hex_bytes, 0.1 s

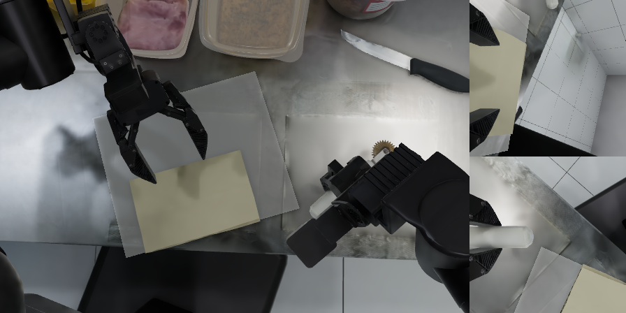R 139 797 40, -4 100 4, -64 -6 77, 27. L -122 759 78, 35 60 -71, -89 -1 -45, 81. Camera 855, -4 99 13, 100 4 0

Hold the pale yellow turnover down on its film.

7D27F58268107EC800FFF8008008008008008003A2
